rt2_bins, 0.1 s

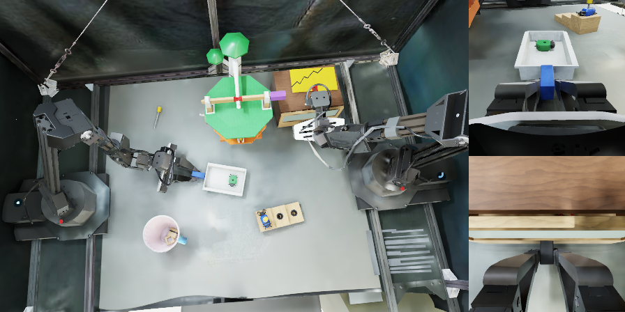R 187 -275 30, 52 3 -85, 4 -100 -1, 16. L 63 101 16, -27 -91 -32, -96 28 1, 16. Camera -184 -12 1019, 28 -1 -96, -9 -100 -1

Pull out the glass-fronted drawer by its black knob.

0 120 128 128 128 128 128 255 128 128 128 128 128 128 255
